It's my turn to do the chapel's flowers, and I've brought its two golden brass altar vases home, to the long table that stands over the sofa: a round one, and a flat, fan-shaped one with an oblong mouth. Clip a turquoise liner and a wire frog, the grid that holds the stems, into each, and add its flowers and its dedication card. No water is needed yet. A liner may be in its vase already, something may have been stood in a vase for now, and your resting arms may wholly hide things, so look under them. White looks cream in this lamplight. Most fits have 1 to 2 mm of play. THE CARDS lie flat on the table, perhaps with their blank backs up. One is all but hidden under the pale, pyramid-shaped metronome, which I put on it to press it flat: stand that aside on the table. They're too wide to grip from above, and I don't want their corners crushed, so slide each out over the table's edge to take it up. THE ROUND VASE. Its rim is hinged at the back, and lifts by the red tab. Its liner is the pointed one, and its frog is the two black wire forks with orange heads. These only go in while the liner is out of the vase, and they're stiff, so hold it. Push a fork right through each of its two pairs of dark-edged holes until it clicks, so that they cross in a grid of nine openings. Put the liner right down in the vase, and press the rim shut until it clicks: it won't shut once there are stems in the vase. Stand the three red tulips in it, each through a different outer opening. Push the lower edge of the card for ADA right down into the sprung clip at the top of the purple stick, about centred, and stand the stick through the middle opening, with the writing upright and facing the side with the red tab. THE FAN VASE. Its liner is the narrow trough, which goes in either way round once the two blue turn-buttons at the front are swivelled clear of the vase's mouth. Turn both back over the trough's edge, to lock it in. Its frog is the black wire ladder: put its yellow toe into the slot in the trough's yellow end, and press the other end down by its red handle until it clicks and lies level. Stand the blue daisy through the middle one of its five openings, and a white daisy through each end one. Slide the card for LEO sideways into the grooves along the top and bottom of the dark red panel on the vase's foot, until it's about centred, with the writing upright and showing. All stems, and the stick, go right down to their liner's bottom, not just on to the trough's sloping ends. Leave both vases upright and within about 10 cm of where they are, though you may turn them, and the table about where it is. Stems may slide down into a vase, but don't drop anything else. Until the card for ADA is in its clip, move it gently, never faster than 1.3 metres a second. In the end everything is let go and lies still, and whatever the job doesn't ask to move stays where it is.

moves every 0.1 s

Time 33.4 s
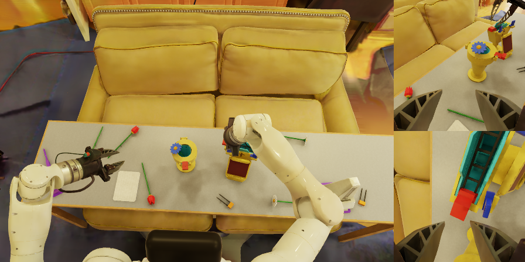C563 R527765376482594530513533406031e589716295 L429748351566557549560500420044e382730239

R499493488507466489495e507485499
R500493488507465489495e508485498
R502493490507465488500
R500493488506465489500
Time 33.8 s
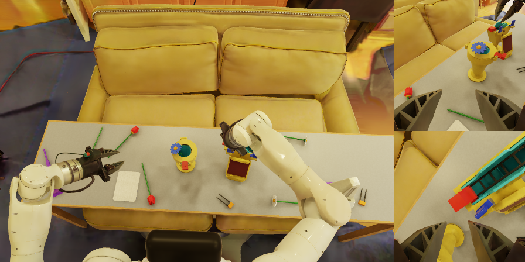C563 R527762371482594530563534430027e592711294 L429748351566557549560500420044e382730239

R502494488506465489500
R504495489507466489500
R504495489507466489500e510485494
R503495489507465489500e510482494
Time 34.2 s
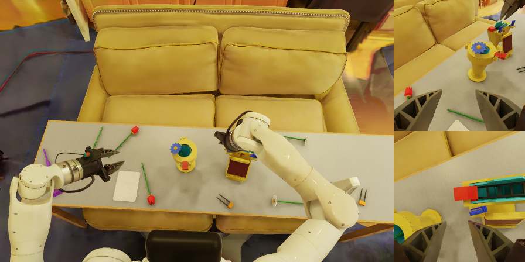C563 R528760367482594530593526475027e595707293 L429748351566557549560500420044e382730239

R505496490506465488500
R504497491505466487500
R504496493505466487500
R505496494504466487500e503459499
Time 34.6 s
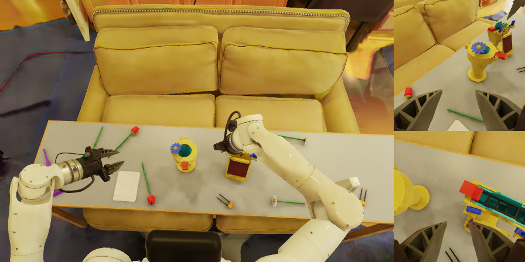C563 R528758363484595527596508527027e595700292 L429748351566557549560500420044e382730239

R505498495503466487500e493387491
R513499495503465484500
R521501495502459481500e467387486
R532501493501453477500e466408486
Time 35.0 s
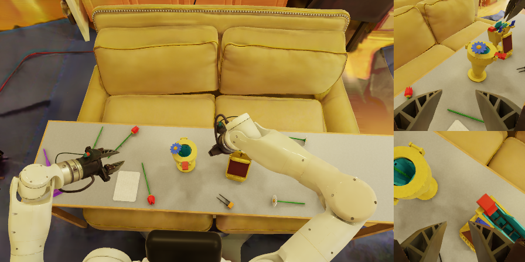C563 R523757364483595528581497558027e592675292 L429748351566557549560500420044e382730239

R538500492500447475500e467426487
R542501491499443472500e464435489
R543502490497438470500e461443491
R545503489496435468500e460452495
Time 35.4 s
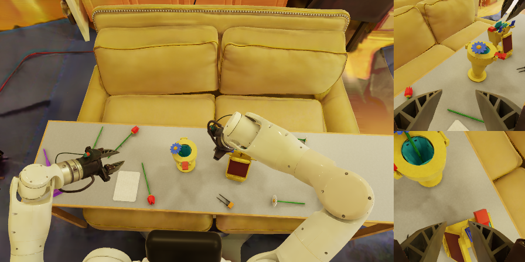C563 R523757365484595526544483588027e582661293 L429748351566557549560500420044e382730239

R547512504486450465500e433470520
R546520522479469462500e406496544
R527519522481487468500e409512544
R502515513488498478500e428522532
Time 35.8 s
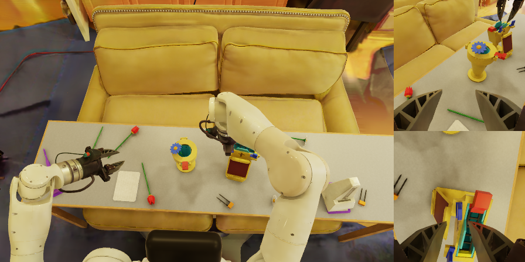C563 R533763368516599501507498600027e557658304 L429748351566557549560500420044e382730239

R492508505496501491500
R498503503
R502500503
hold
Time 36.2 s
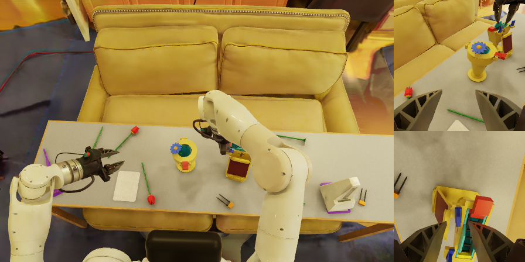C563 R532765369521598499507500600027e550661307 L429748351566557549560500420044e382730239

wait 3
R502512500
R505525501500499500500
R505523499
R503513498
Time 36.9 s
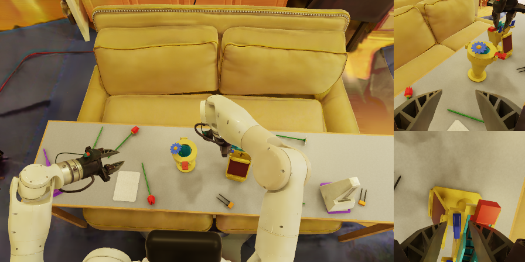C563 R533772369521598499507500600027e551664309 L429748351566557549560500420044e382730239

R500505500500492500473
R500502500500486500473
R500500499500484500487
R501499500500484500494
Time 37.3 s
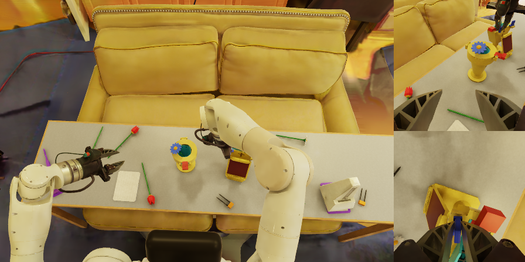C563 R533773369521598502487500599007e553663308 L429748351566557549560500420044e382730239

R501499501500477500494e514495495
R501499501500470500494e518494494
R500499500501469500494
R501499500501469500494
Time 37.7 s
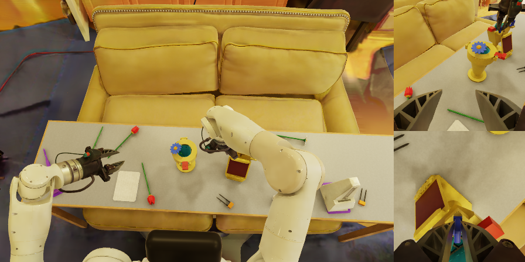C563 R533773370518598511447500585007e558660305 L429748351566557549560500420044e382730239

R501499500500468500494
R501499500500468500494
R500499500500469500494e523499492
R500499500500469501494e525502493
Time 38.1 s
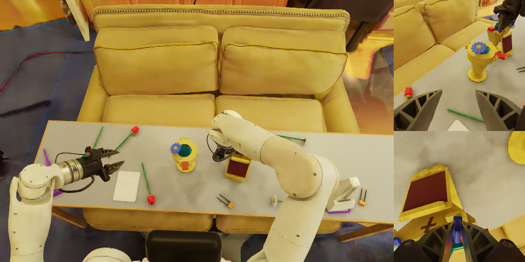C563 R533773370511598518414501550007e565658302 L429748351566557549560500420044e382730239

R500499500500469501494
R500499499500469500494
R500499499500483500494
R501499499500496501494e507502498
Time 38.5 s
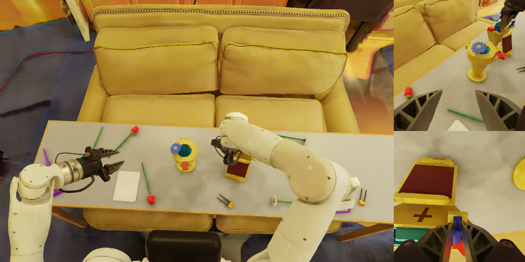C563 R533773370504598520402500520007e570658299 L429748351566557549560500420044e382730239

R500499500500500500514e505502499
R500499500500500500508
hold
hold
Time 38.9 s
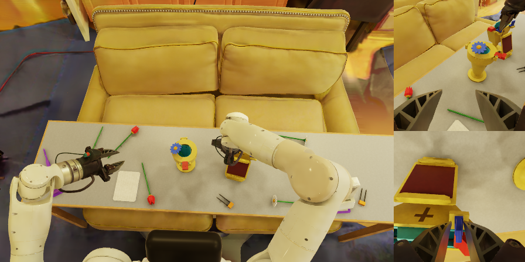C563 R533773370504598520402500520015e571659299 L429748351566557549560500420044e382730239

hold
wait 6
R500491498
R499482496
R505472496501487500511
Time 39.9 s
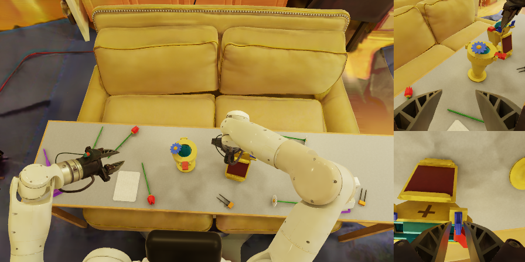C563 R533768369503598520401500515017e574658296 L429748351566557549560500420044e382730239

R511468495501473500511
R521472497500469500507
R526479499500467500500e545522481
R532487499500467501500e539521481
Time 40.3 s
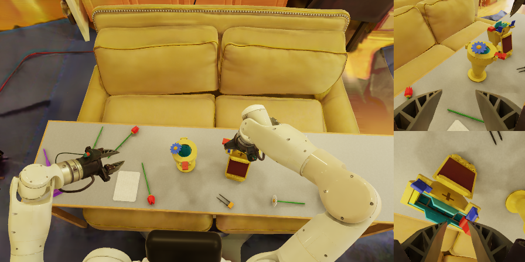C563 R542758367494598520405501468026e587660288 L429748351566557549560500420044e382730239

R532494498500468502500
R537503492499465500500
R545510488499460499500e510499487
R544518484498457498500e504497492
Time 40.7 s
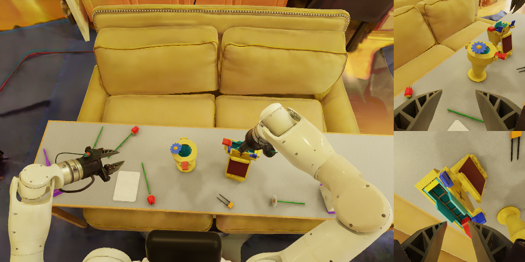C563 R549757368484597521423501436026e592661283 L429748351566557549560500420044e382730239

R545525478496455496500e501499498
R538525477495462495500
R526521485496475496500
R511510496498491498500
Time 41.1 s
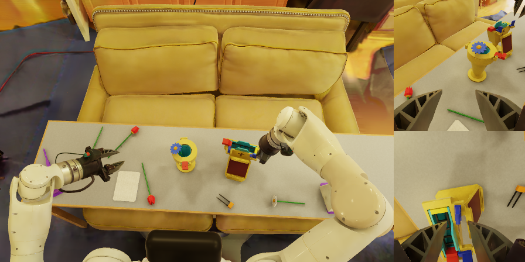C563 R559765362481598510457501410026e591661284 L429748351566557549560500420044e382730239

R503503500
hold
hold
hold
R497513500500499500500
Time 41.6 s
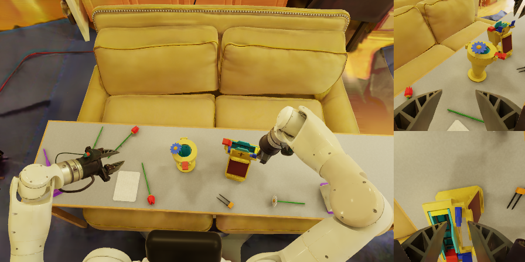C563 R559766363481598509458501409026e591662285 L429748351566557549560500420044e382730239

R494525501500498500500
R494522500
R496513500
R498504502501507500474
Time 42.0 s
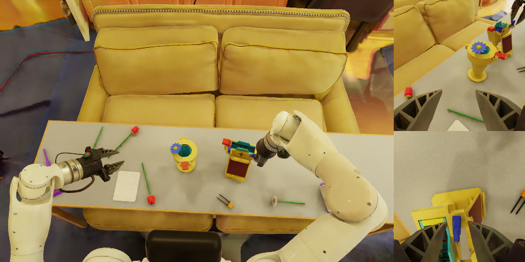C563 R558773363482598509457500410019e591665287 L429748351566557549560500420044e382730239

R499501501500514500474
R498499499500516501488
R498499501501516501494
R498499501501523501494
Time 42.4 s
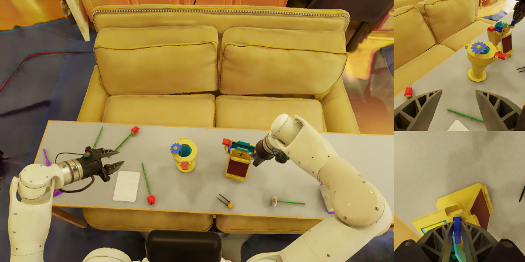C563 R558773363484598514435500424007e594666285 L429748351566557549560500420044e382730239

R499499501500530500494
R498499500500531500494
R497499500501531500494e500496497
R498499500501531500494e491485501
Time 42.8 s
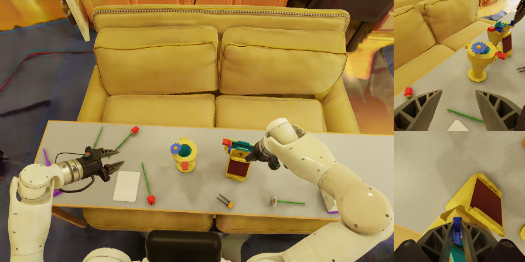C563 R559773363492598519408500461007e596667282 L429748351566557549560500420044e382730239

R499499499500533500494
R500499498500534500494
R500499499500533499494
R500499499500532499494
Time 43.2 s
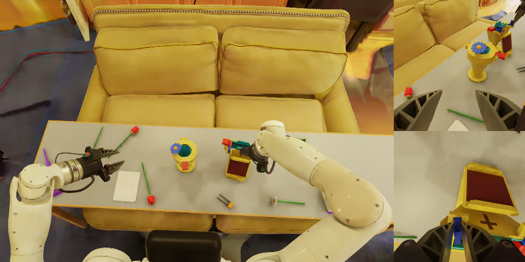C563 R558773363501598521400500505007e591661285 L429748351566557549560500420044e382730239

R500499499500531500494
R500499499500517500494
R500499500500504500494e501503502
R499499501500501500514e503504501
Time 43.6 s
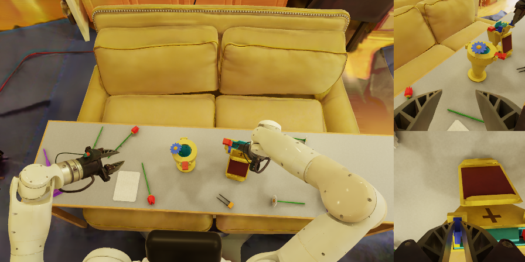C563 R559773363506598520405500532008e587660287 L429748351566557549560500420044e382730239

R499499501500500500508
hold
hold
hold
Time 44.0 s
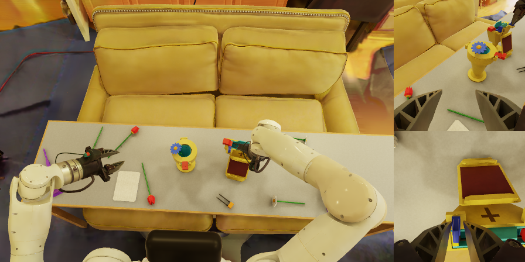C563 R558773363506598520405500532015e588660287 L429748351566557549560500420044e382730239

hold
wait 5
R500492498 L499506502494494503516
R499484497 L498513503488489506516
R507467492500509507529 L498526506482485510509
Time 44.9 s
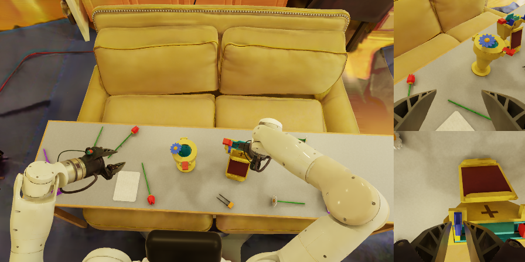C563 R559768362505598519406498534020e590659283 L427753352556567549569494428059e380726241

R515454487499517513529 L496538510477481512500
R532455487500521516517 L496548512476480512500e470408536
R542463487501522517500e543527449 L489567511470476515500e481379563
R550475484500523517500e543542449 L484585511465471518500e506362598
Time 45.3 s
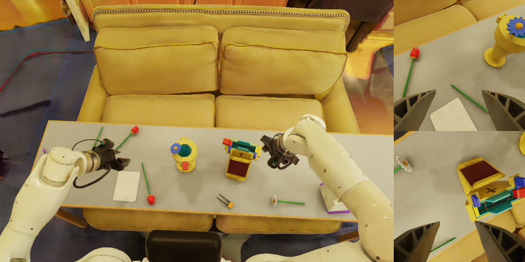C563 R570753356491598520420481557043e601662267 L429761357542580543581489442060e373707250

R549481483500522518500 L478598512460467521500e535371628
R551489481500522518500 L472606510458463524500e560400643
R552494480500522518500 L471609510458462526500e581439649
R544499482500522518500 L479594508465467523500e583473630
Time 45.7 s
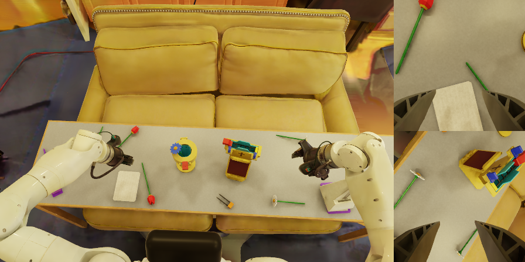C563 R592749346475594525449466579043e613689248 L424783360520596521594487469060e381677279

R535500486501522518500 L489575507472475519500e577501603
R523498491502517514500 L497546505484486512500e551510561
R519499492500514510500 L496516503496496505500
R509499496500507505500 L494501502
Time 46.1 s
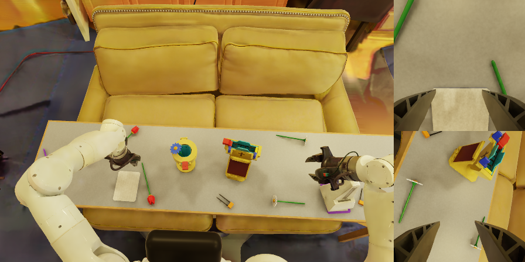C563 R603749341464587534478457588043e613707241 L422802362500600500600500493060e402677304

hold
hold
hold
hold
L499509500
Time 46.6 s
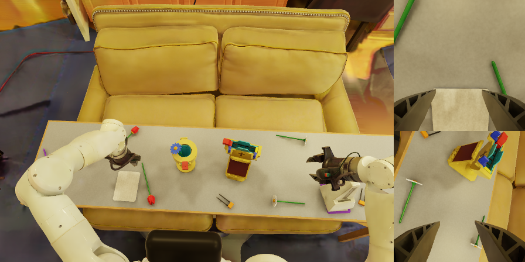C563 R603749340464587534479457588043e613707240 L422802362500600500600500493060e402677305

L500517500
L501520498
L501520500
L500514500
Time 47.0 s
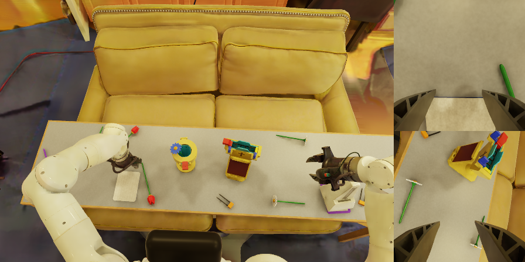C563 R603749340464587534479457588043e613707240 L422810362500600500600500493060e403681306

L500508500
L501503498
L501501493
L500500484
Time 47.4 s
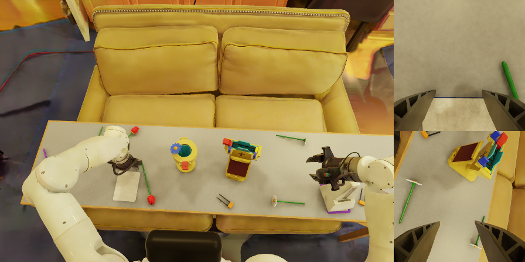C563 R603749340464587534479456588043e613707240 L422811360500600500600500493060e403682306

L499500478e490489489
L500500474e489489488
L499499473
L499499473
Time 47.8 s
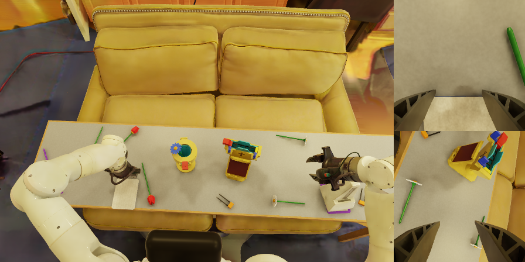C563 R603749340464587534479456588043e613707240 L421811350499600500600501493060e398679302

L500500474
L501500476
L501500478
L501499488
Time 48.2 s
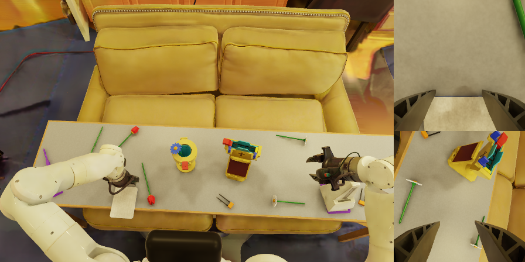C563 R603749340464587534479456588043e613707240 L420811342499600500600501493060e394677297

L501499495e494502494
Le496502496
hold
hold
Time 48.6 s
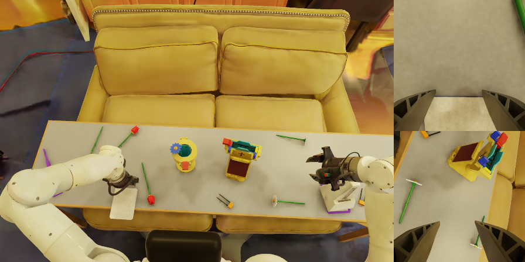C563 R603749340464587534479456588043e613707240 L420811341499600500600501493060e392677295

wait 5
L500490502
L500480503
L504480498512508502500
L509485488523516505500
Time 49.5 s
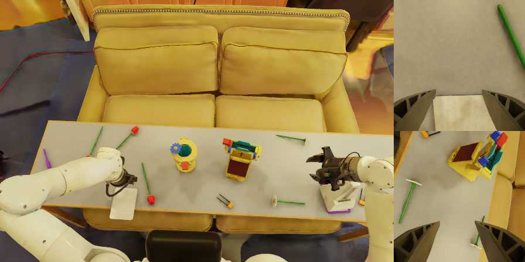C563 R603749340464587534479456588043e613707240 L420805342497599513599505485060e387676288

L516489474526518506466
L514490474527517507466e466530437
L511492471527515509479e475533444
L510492470527513510500
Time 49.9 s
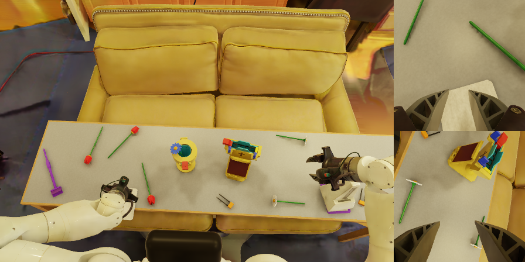C563 R603749340464587534479456588043e613707240 L422799336493582556590529469027e375686266

L508495467526512512500
L503499464525511514500
L499501464526510517500
L496500463530509520500e514571398
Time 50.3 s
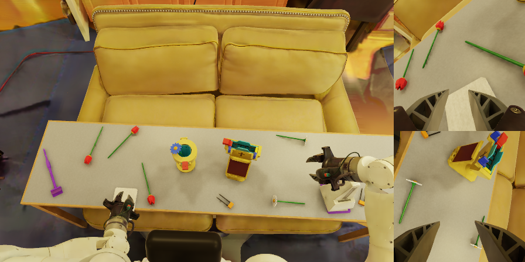C563 R603749340464587534479456588043e613707240 L424795329493556583579554471026e373702250

L494501460533507524500e530572395
L497504456535507527500e544571406
L504510451534506530500e556571420
L510514450532505532500e564570439
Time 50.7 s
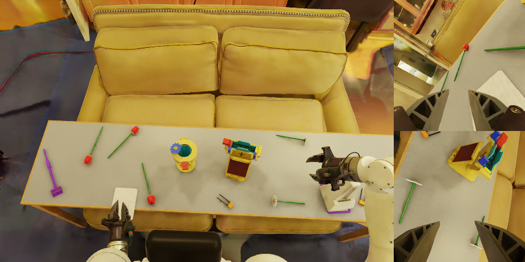C563 R603749340464587534479456588043e613707240 L421793318488512599557582497026e383722222

L514526447516504536500e556550456
L512537449500502538500e542526470
L506533463494500534500
L503531474494499531500
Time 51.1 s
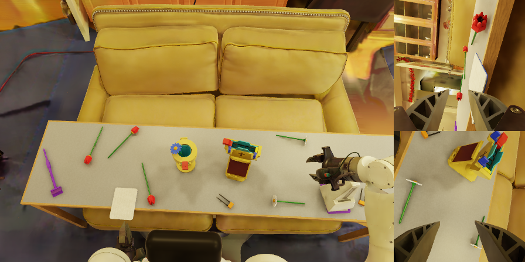C563 R603749340464587534479456588043e613707240 L425804300489500599510599501026e400736209

L499526488497500517500
L493523499499500505500e519511495
L494512502e514506494
L494505500
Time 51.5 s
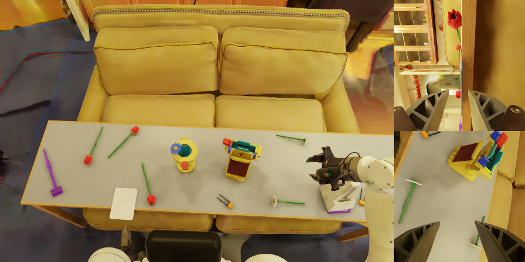C563 R603749340464587534479456588043e613707240 L424811299489499599500600501026e406740207

L498501499
hold
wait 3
L499500505
L498500510
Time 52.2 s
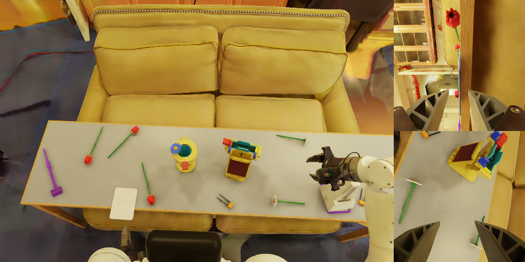C563 R603749340464587534479456588043e613707240 L424811300489500599500600500026e406740207

L497499514
L496499515
L496499517e504502499
L496498519e505502499
